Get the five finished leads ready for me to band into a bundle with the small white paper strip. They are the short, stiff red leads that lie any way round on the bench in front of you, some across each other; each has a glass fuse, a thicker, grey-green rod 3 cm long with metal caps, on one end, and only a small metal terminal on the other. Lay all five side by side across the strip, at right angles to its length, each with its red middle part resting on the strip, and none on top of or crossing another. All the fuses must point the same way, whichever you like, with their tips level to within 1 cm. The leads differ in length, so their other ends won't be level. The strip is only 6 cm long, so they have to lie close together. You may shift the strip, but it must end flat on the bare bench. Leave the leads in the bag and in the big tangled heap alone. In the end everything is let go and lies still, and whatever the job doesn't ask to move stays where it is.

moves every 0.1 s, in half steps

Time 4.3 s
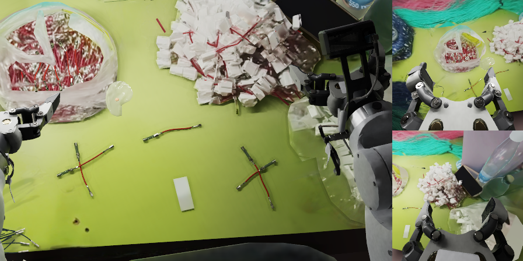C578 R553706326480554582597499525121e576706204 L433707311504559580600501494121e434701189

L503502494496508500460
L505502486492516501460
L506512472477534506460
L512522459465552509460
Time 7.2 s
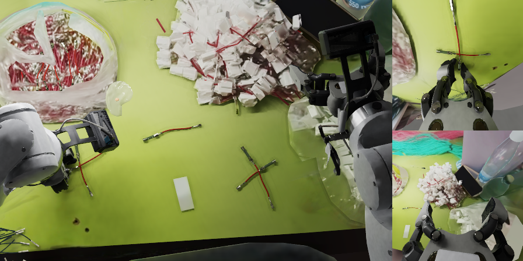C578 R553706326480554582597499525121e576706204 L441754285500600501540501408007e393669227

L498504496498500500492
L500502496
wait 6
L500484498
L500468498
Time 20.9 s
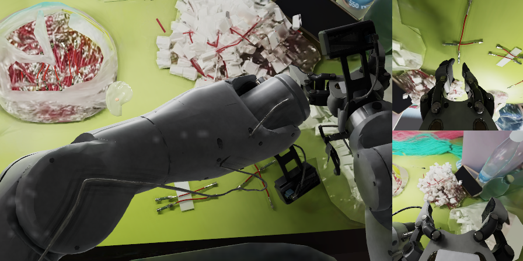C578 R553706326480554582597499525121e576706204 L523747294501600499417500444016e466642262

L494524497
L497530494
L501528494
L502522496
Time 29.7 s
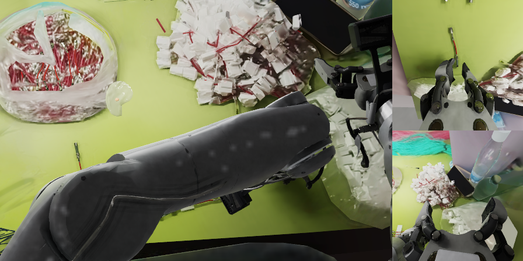C578 R562706329480554582597499525121e580705206 L534752290499600501451499587016e473649258

L502520496
L503514494
L500508496
L500506498
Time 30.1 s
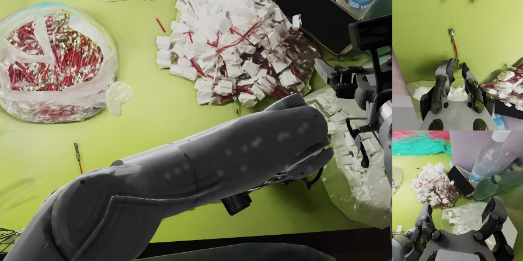C578 R562706329480554582597499525121e580705206 L534754290499600500450500587016e473652257

L500504498498500500485
L500504496498500500485
L498504500500500500493
hold
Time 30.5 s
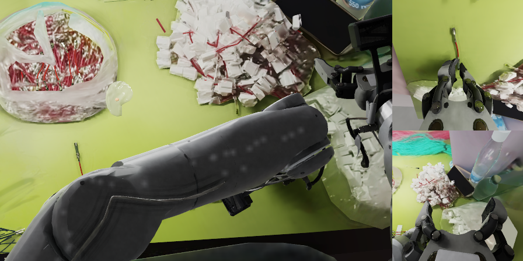C578 R562706329480554582597499525121e580705206 L535754289500600499450501587004e473652257

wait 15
L498486500
L498468500
L494462499500492500497
L490468501500482500497e488456517
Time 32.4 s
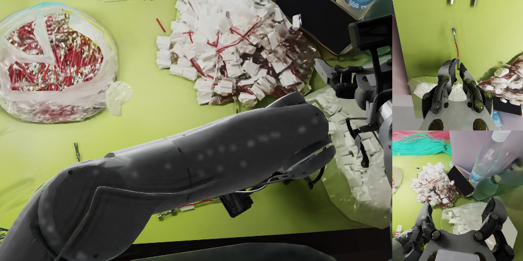C578 R562706329480554582597499525121e580705206 L534749288500600499446501584004e469649259

L474480496500462500497e476462518
L458490498502444502497
L447496487498426500497
L445496483498412498497
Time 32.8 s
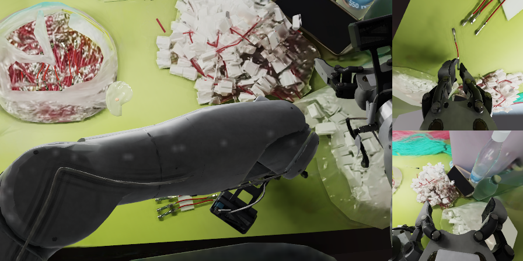C578 R562706329480554582597499525121e580705206 L524747288499600501413499549004e461646263

L444498477498408498497
L444500475496408498497
L446500473496406496497
L423498487502388502497e458430516
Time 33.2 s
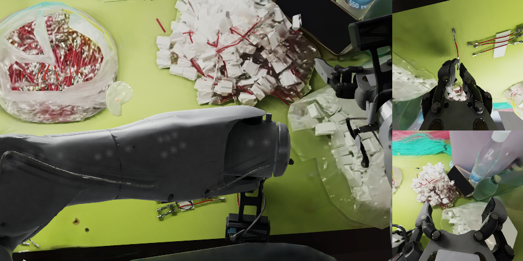C578 R562706329480554582597499525121e580705206 L519748283503600498400503508004e451647264

L393498488501364508497e429454512
L369500482497344512497e411466506
L352500475493328515497e398474501
L332500467488314519497e384486494
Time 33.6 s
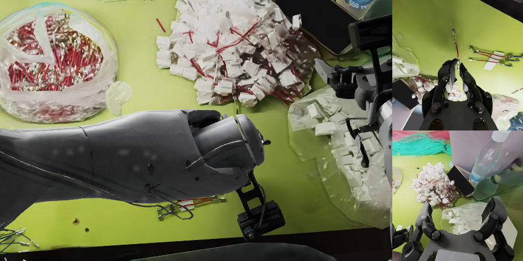C578 R562706329480554582597499525121e580705206 L514747283513599502412513454004e441643265

L317500460484308525497e373500485
L310502449480306524497e366514474
L329508441476330522497e378524469
L367512440478370516497e403530465
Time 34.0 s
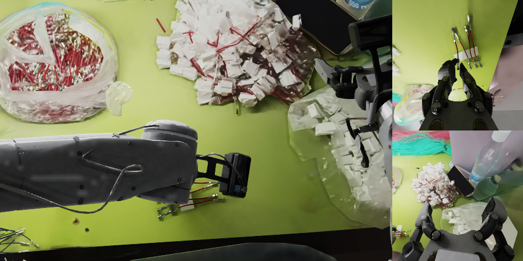C578 R562706329480554582597499525121e580705206 L489748279501600503494503400004e424645262

L441510465490436505497
L487506489498472498497
L496504498500486498497
hold
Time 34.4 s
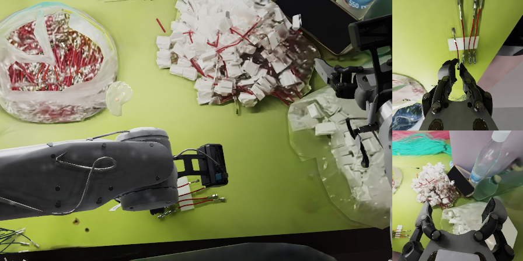C578 R562706329480554582597499525121e580705206 L484750275500600500516500401004e417648259

hold
L504498500
hold
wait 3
L500510502
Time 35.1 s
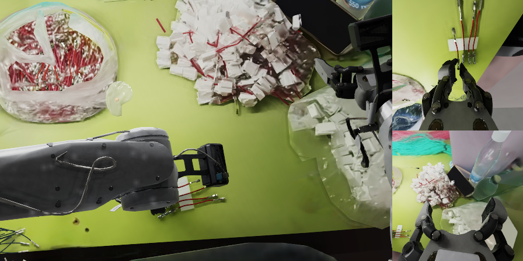C578 R562706329480554582597499525121e580705206 L484750276500600500517500401004e418648259

L500518502
L500518500
L500516498
L500510500
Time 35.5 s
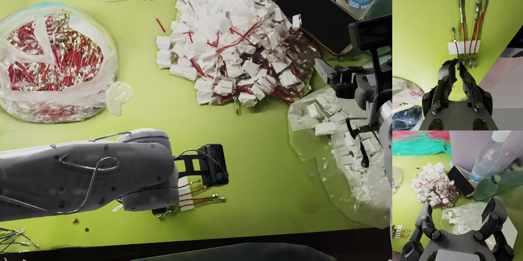C578 R562706329480554582597499525121e580705206 L484753276501600500517500401004e418649259

L498506500
L500504500500502500514
L500504500500502500506
hold
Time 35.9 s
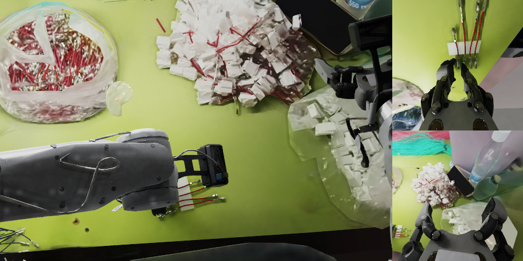C578 R562706329480554582597499525121e580705206 L484753276501600500517500401011e418650259

hold
hold
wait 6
L500484500
L500470500
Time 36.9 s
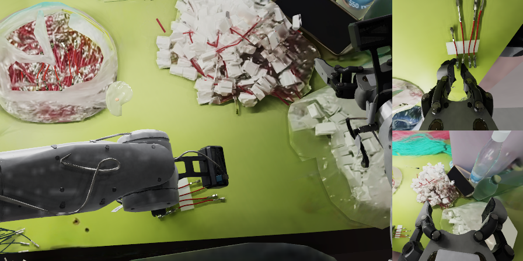C578 R562706329480554582597499525121e580705206 L484752275500600500516500401009e418649259

L491466507500510500500
L481470514500520500500
L458482526502542500508
L439492535502562500508
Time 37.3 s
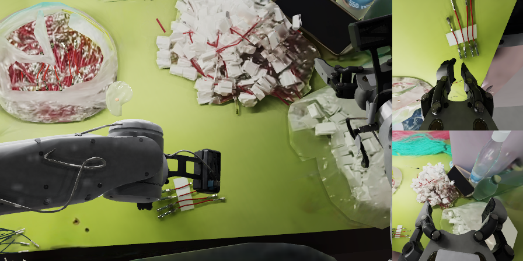C578 R562706329480554582597499525121e580705206 L479748278501600499490499401013e414644259

L416496545502582502505
L403496554502596502500e452478478
L395498557502598502500e452480476
L399498555502598500500
